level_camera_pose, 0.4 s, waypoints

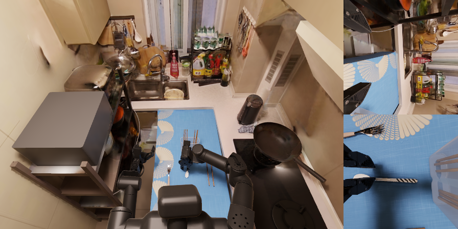R 68 1265 572, 0 100 3, 99 0 -14, 23. L -214 1116 694, 16 28 94, 99 -1 -17, 108. Camera 1306, -2 75 66, 100 3 0
R517816393500600503599500486023 L447779424516528594599499483108

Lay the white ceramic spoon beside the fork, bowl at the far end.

R521816395499600502599501483024
